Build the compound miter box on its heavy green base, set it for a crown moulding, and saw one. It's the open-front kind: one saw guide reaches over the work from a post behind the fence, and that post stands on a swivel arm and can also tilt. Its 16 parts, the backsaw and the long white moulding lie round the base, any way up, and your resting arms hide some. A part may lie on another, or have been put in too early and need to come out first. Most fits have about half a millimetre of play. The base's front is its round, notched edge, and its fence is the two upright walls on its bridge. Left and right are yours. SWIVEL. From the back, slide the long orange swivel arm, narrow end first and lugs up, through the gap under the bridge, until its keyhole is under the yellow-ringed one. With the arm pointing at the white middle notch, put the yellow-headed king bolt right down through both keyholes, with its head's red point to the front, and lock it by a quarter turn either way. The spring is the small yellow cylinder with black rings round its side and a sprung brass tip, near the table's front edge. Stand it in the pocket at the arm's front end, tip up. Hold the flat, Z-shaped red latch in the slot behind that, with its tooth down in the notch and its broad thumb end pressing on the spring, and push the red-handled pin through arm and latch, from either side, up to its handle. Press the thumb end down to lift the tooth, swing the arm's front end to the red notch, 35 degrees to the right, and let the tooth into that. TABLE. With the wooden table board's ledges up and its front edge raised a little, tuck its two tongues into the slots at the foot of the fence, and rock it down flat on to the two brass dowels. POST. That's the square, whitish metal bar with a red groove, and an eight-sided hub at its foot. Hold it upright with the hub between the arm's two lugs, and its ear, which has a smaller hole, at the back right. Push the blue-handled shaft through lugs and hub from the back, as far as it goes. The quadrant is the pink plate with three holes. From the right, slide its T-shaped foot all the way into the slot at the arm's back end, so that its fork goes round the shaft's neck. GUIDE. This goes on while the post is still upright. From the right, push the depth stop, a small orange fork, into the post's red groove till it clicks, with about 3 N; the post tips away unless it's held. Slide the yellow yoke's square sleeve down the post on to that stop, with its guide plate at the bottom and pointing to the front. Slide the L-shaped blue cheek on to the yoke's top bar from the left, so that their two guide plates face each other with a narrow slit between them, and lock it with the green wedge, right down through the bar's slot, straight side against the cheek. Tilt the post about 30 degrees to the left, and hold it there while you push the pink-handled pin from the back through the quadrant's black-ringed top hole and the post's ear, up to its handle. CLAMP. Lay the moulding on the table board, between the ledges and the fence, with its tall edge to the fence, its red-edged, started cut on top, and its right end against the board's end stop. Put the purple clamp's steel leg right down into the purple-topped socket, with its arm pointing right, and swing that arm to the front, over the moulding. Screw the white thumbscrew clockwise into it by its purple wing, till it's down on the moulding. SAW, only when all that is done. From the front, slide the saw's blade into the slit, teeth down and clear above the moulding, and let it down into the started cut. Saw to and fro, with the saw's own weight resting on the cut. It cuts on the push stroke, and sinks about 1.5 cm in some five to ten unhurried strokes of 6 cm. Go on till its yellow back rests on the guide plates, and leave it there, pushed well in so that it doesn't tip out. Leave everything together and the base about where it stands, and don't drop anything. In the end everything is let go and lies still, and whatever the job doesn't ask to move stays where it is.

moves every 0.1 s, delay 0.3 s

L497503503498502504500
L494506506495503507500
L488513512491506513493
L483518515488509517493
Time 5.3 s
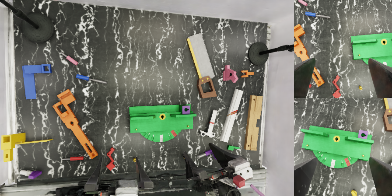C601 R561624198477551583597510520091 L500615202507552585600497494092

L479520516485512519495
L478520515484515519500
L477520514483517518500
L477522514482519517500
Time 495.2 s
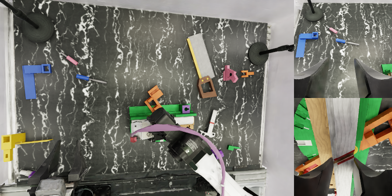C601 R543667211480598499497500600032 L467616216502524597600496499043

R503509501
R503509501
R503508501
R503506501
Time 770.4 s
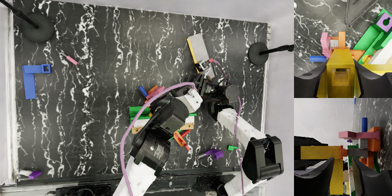C601 R556662242404501526501600500032 L545651235552575540562498422030

L500502500
hold
L500502500
L500502500
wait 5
L500501500
L499499500
L499500500500500500525
L499500500500500500524
L500500499500500500523
hold
hold
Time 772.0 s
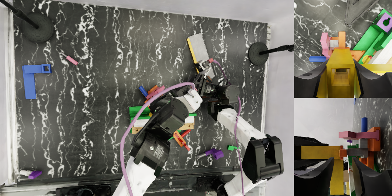C601 R556662242404501526501600500032 L545651235553575541562498422051

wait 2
L493491494
L488483490
L483475485
L479471482
L482482486
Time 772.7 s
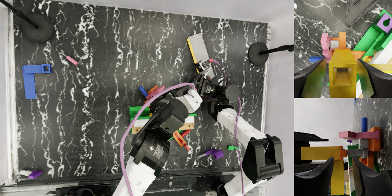C601 R556662242404501526501600500032 L545650235553574541562499422053

L487496490497501502500
L493508493495501503500
L496514494495502503500
L497513495495502503500
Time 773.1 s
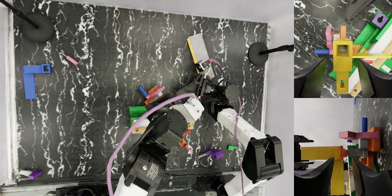C601 R556662242404501526501600500032 L540639232554571544563500422053

L497512496496502502500
L498510497496501502500
L499509499497501501500
L499508500
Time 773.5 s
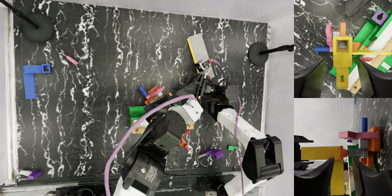C601 R556662242404501526501600500032 L540640231554573543562500422053

L500507501
L501506501
L501504501
hold
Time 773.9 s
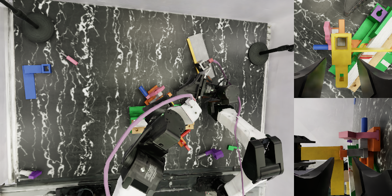C601 R556662242404501526501600500032 L539641230553574541562499421053

hold
hold
hold
hold
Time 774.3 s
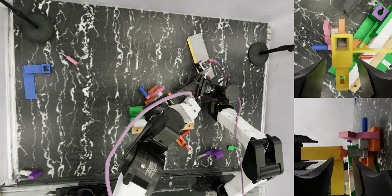C601 R556662242404501526501600500032 L539643230553575540562498421053

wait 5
L497487496
L493474492
L487458479497498498500
L483441469495497496500
L475444465493491492500
L467453464490486490500
L461478478491482490500
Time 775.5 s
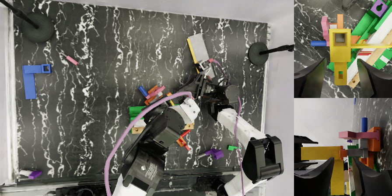C601 R556662242404501526501600500032 L537640227552577537562496421053

L459502493491481492500
L462518504492482495500
L466520514496483496500
L469513520501484495500
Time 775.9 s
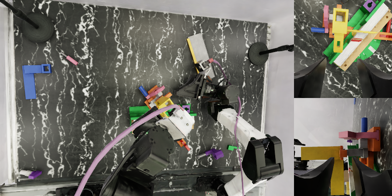C601 R556662242404501526501600500032 L526629221553575539571486431053

L469509523505485495500
L478499518506489495500
L477496519508489496500
L475496519509489497500
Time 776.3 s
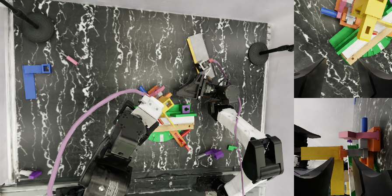C601 R556662242404501526501600500032 L514640226546579541582481445053

L467502521508487498500
L472499517507489498500
L471499518507489499500
L470500518508489500500
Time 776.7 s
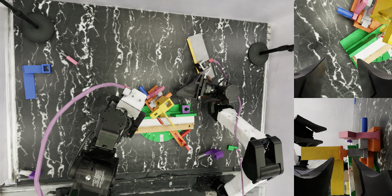C601 R556662242404501526501600500032 L506644231543577547586481453053

L462505519508487501500
L468501516507488501500
L467500516507488502500
L466499517508488503500
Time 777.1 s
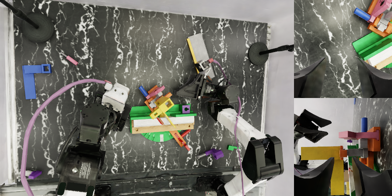C601 R556662242404501526501600500032 L497649235538576552590481462053

L458504517507487503500
L464502514506488503500
L463501514506489504500
L464502514506489505500
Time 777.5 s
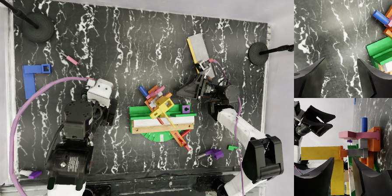C601 R556662242404501526501600500032 L487652239532575557594483470053

L456507515505488506500
L463506512504489505500
L461507513503490506500
L460508513502490507500
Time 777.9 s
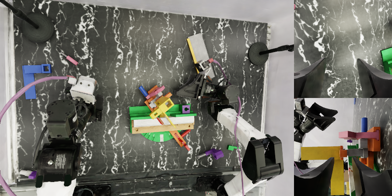C601 R556662242404501526501600500032 L477654242524574563597485480053

L453509514501489508500
L460506512501491508500
L459501515501491509500
L459494520502492509500
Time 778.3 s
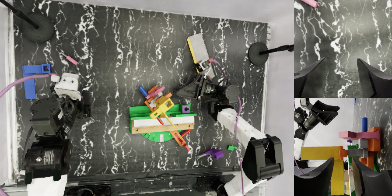C601 R556662242404501526501600500032 L466657245516575564599488489053

L452492524502491510500
L459492519502492509500
L460497518500493509500
L463500519498494509500
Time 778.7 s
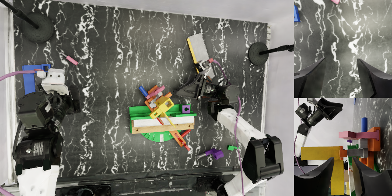C601 R556662242404501526501600500032 L455660249507576564600493497053

L458501525497494510500
L464501518497494509500
L470505515497495508500
L478506513498497506500
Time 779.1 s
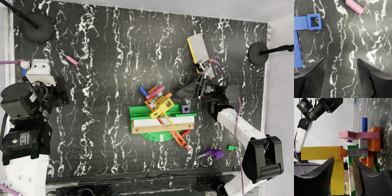C601 R556662242404501526501600500032 L445661255499577564600499502053

L481506516499497506500
L481506516499497505500
L483503512499497505500
L485499512501497505500
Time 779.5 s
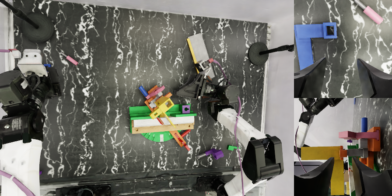C601 R556662242404501526501600500032 L439666260495579561600503504053

L487498510501498504500
L488499509501498504500
L489499511502498504500
L489500511502498504500
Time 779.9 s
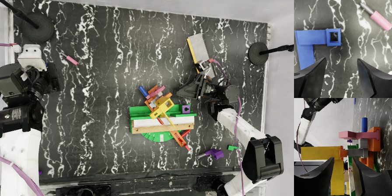C601 R556662242404501526501600500032 L437669262493580559600504505053

L489498512502498504500
L489495512503498504500
L489492511504498504500
L490490509504498504500
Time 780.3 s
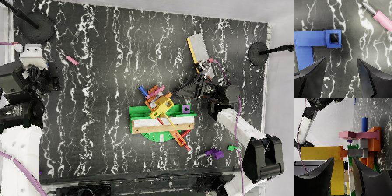C601 R556662242404501526501600500032 L437672263493581558600504505053

L490489509504498504500
L490490508503498504500
L490490508503498504500
L491491507503498504500
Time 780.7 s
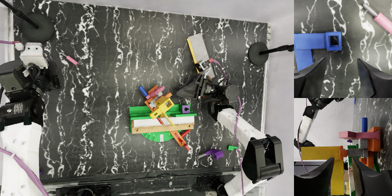C601 R556662242404501526501600500032 L437673263493581558600504505053

L493494505502498503500
L496498502
hold
hold
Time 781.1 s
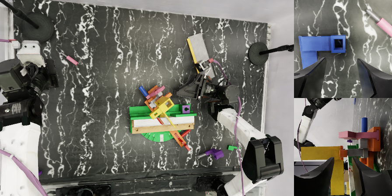C601 R556662242404501526501600500032 L435670265490579560599507507053

hold
L501502499
L501501500
L502501500
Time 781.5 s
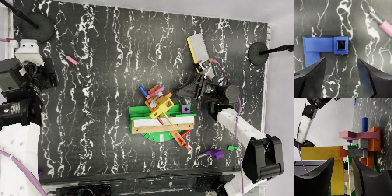C601 R556662242404501526501600500032 L434670266489579560599508508053

hold
L499506504
L498511508
L498511508
L498511508
L498508507
L498504509
L498504509
L499504507
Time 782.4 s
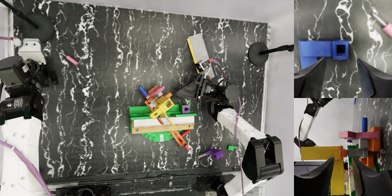C601 R556662242404501526501600500032 L433675267489580559599508507053

L499504506
L499504506
L499504506
L499504506
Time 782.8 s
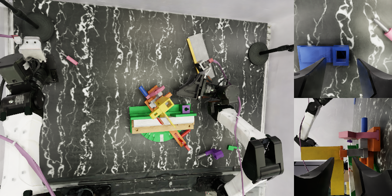C601 R556662242404501526501600500032 L433677269489580559599508508053

L499504506
L499502505
L500500504
L500499503
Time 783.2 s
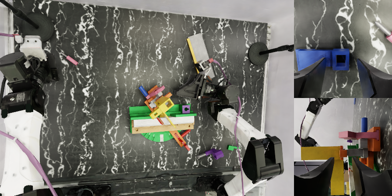C601 R556662242404501526501600500032 L433679271489580559599508508053

L500498502
L500498502
hold
hold
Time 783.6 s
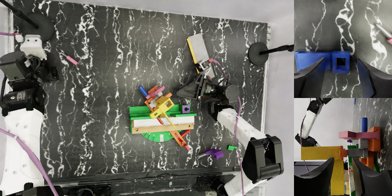C601 R556662242404501526501600500032 L433679272489579560599508508053

hold
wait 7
L500500500500500499460
L500500500500500499460
L500501499500500499460
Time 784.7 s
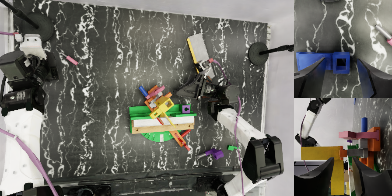C601 R556662242404501526501600500032 L432679272489579560599508508053

L500501499499500500473
L500501499499500500473
L500501499500500500473
hold
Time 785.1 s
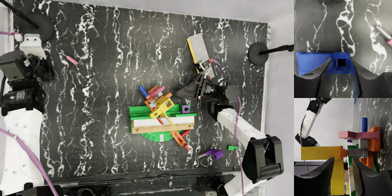C601 R556662242404501526501600500032 L432679272489579560599508508028

L501501498
L501501498
L501501498
L501501498
L501501498
L501501498
L501501498
L501501498
L501501498
L501501497
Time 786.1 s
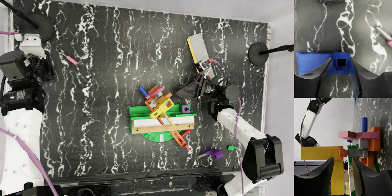C601 R556662242404501526501600500032 L432679272489579560599508508028

L501501497
L501501497
L501501498
L501501497
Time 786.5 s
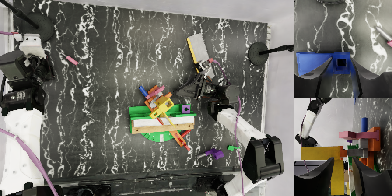C601 R556662242404501526501600500032 L432679272488578561599509508028

L504495493499498499490
L507489488500497499490
L515489475500493499490
L520489467501490500490
L516489475502491500490
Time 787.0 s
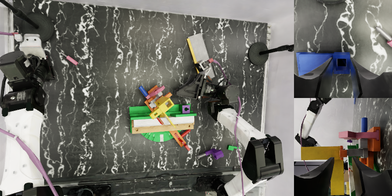C601 R556662242404501526501600500032 L433679271488579561599508508028

L519489477503490501490
L519489479504489501490
L515488483504490501490
L517488478503490501490
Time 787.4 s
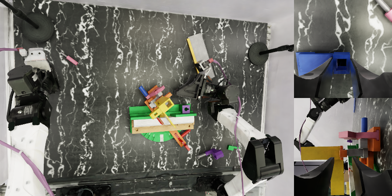C601 R556662242404501526501600500032 L437679260486581557599507515028

L517489478504489501490
L513488482504490501490
L516489478504489501490
L516489478504488501490
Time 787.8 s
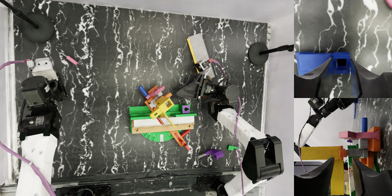C601 R556662242404501526501600500032 L442679251481581556597507522028

L512489482504489502490
L515489478504489502490
L515489478504487502490
L512489481504489502490
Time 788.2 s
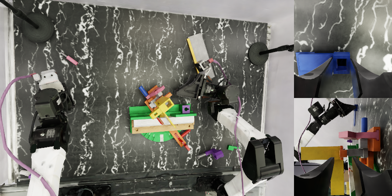C601 R556662242404501526501600500032 L447679241477581554595507530028

L513489481504489502490
L510490484504489502490
L509492483504489502490
L508492486503491502490
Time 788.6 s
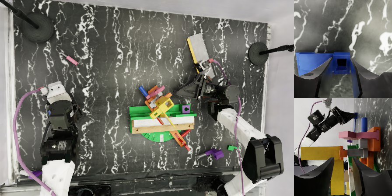C601 R556662242404501526501600500032 L452678233473581552593507537028

L505491490504492502490
L504491492503492502490
L503492493503493503490
L503492495503494502490
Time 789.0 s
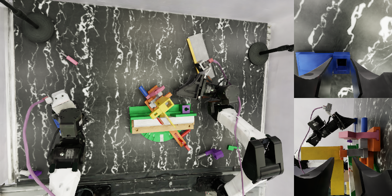C601 R556662242404501526501600500032 L455679227470581551590506543028

L502493495502494503490
L502492495502495502490
L503493494502495503490
L501493496502496503490
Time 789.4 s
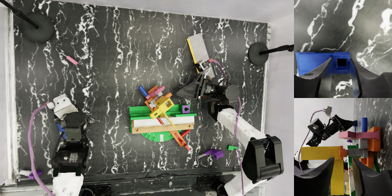C601 R556662242404501526501600500032 L456679224468580550589506546028

L500493499502496503490
L498492502502497502490
L498492503502497502490
L498493503502497502490
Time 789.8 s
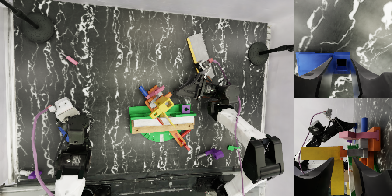C601 R556662242404501526501600500032 L457679222467580550588506548028

L498492503502497502490
L499492504502498502490
L499493504502499502490
L500493505
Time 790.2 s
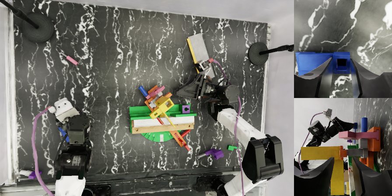C601 R556662242404501526501600500032 L457679222466580549587507549028

L499493506
L500494506
L500496505
L500498503
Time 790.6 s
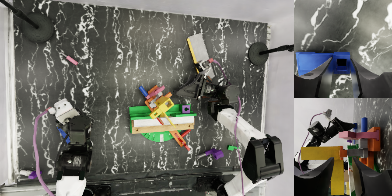C601 R556662242404501526501600500032 L457678221464579549586508550028

hold
hold
L500502500
L500504500
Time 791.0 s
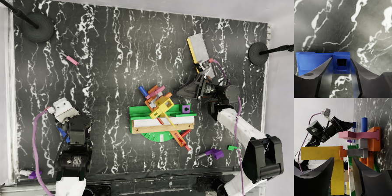C601 R556662242404501526501600500032 L457677223464579550586507551028

L500506500
L500507500
L500507500
L500507500
L500508499
L500508499
L500508498
L500509496
L500509495
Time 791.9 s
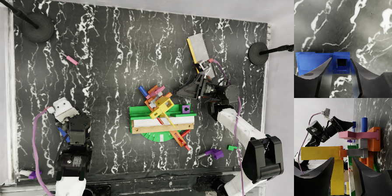C601 R556662242404501526501600500032 L457676224464578551586507551028

L500507496
L500504498
L500502499
L500502498
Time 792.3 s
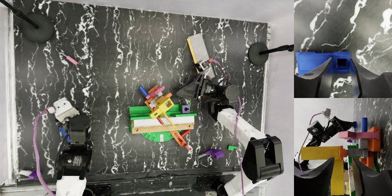C601 R556662242404501526501600500032 L457678223464578551586507551028

L500502499
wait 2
L500500499
L499499500
L499499500501500500518
L500499500500500500518
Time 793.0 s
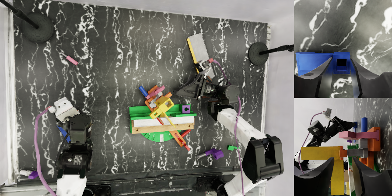C601 R556662242404501526501600500032 L457678223464578550586507550028

L501499500500500500517
L500498501
L500498501
L500498501
L500498501
